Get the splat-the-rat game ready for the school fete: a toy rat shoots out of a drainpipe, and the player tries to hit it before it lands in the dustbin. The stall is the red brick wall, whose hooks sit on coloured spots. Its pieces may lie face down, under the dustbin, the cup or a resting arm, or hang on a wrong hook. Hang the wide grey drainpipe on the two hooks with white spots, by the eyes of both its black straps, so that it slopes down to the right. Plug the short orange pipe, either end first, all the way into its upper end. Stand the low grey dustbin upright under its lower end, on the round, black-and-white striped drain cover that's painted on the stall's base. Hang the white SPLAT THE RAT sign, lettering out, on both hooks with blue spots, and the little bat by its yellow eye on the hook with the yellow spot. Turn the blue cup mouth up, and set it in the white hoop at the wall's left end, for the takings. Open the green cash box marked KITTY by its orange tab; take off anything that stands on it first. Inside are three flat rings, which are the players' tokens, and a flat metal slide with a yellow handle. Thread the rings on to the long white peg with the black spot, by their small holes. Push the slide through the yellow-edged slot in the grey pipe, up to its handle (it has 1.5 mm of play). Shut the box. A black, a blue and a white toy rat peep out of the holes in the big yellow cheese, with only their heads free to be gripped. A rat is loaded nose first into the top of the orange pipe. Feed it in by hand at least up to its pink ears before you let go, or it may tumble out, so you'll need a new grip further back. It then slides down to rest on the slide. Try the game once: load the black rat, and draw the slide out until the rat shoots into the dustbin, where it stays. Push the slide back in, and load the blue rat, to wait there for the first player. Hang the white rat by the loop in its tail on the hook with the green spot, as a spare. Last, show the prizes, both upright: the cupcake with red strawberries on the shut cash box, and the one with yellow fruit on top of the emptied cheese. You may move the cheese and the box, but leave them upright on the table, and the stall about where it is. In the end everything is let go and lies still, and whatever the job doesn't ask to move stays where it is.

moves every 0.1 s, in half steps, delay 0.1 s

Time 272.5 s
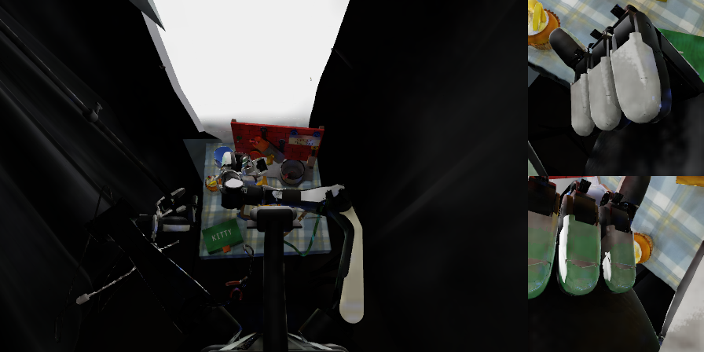C562 R491722373543590506552480417042 L431729355510537592579553470032

R509526473510516506500
R505522478508512506500
R504524480510514508500
R505522483510514508500
R505522483507510505500
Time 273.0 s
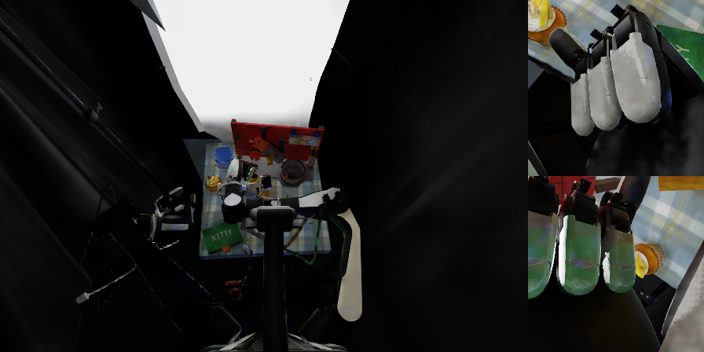C562 R493729368535593508538493408042 L430729356509537592580553471032

R503514488504506502500
R501512492503506503500
R500514494505506504500
R502514494505506504500 L500502500
R503516493505506504500
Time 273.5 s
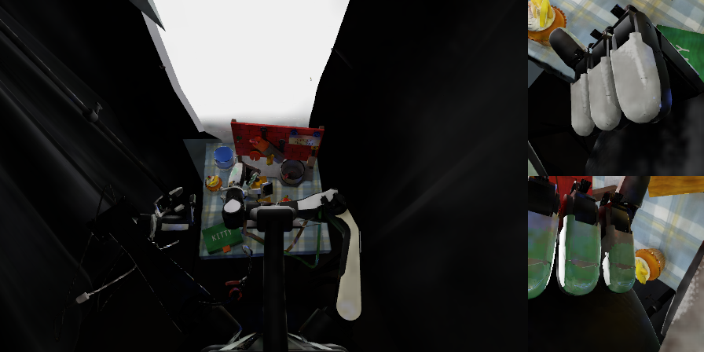C562 R494732366532594509532498405042 L430729356509537592580553471032

R500512494503506503500
R500506494
R497502497
hold
hold
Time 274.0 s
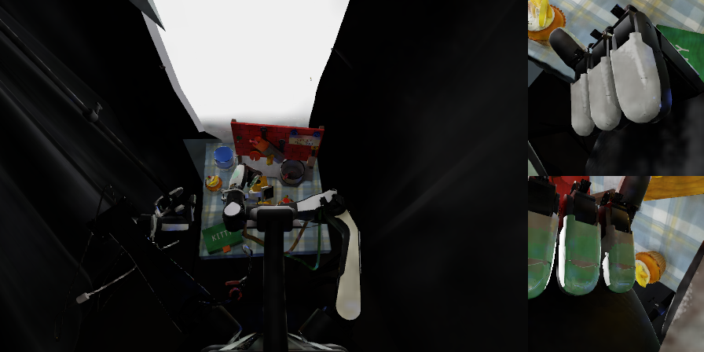C562 R495734365531595510530500404042 L430729356509538592580553471032

hold
hold
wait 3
R506514502
R510528502
R510522502
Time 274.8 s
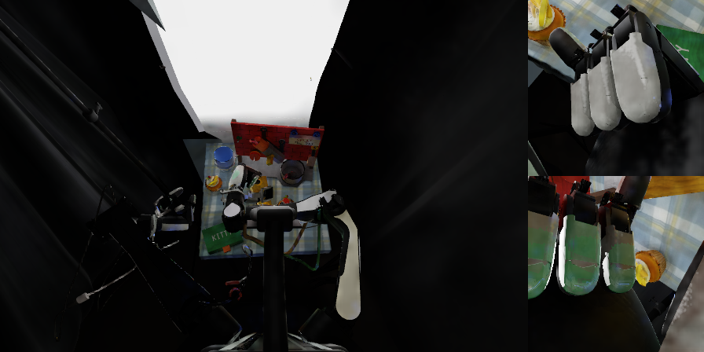C562 R495735364530595511530501405042 L430729356509538592580553471032

R510520502
R510520506
R510520506
R509516504
R509512504
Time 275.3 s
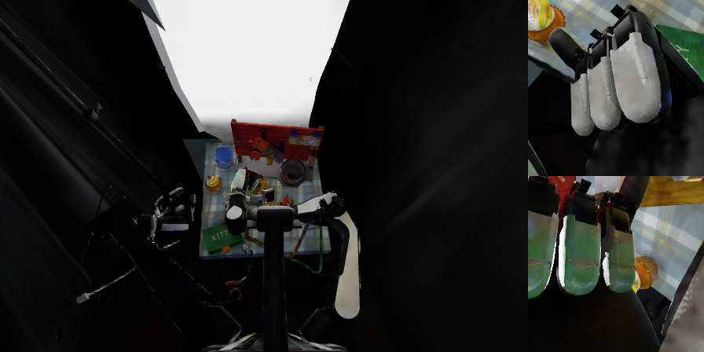C562 R496741364531595510530500405042 L430729356509538592580553471032

R507512505
R508512506
R509516504500498500500
R507514503
R507508503500500500460
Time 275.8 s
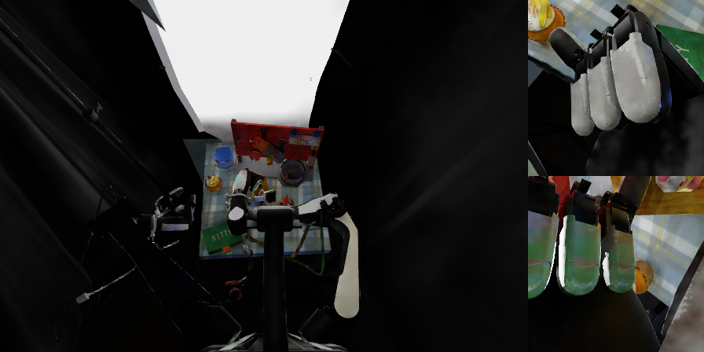C562 R497743365530595511531501405042 L430729356509538592580553471032

R506506500498502499460
R506506502498500499469
R504502502500500500486
R504502502500502500486
R506502502500502500486
R504502500
R504502502
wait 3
R503488499
R502472501
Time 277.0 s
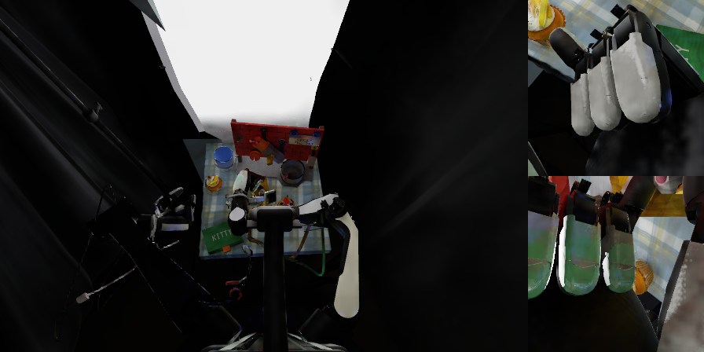C562 R497744365530595511531501405019 L430729356509538592580553471032

R500448500
R502428501
R499416502 L510498498494498493500
R497416501 L521498496490496487500
R497424501502500505490 L540494493486494477500
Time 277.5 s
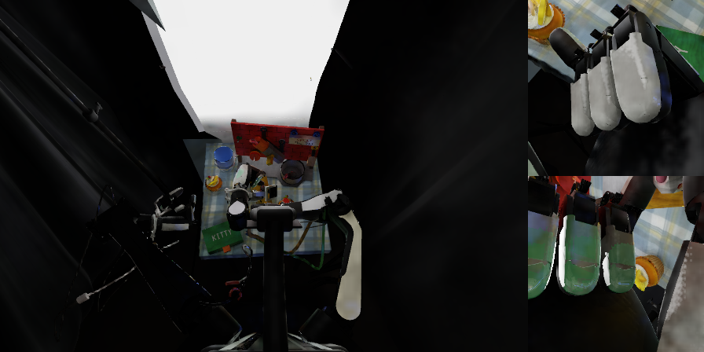C562 R498733365530595509530499405019 L430730356509540591581550470032

R497430501502502512490 L554494490482492469500
R503450499500510522490 L561492488482490465505
R504466495498514532490 L561492488480490464505
R511480494497516533490 L561492488480490466506
R518484494497516533490 L562490491480490466506
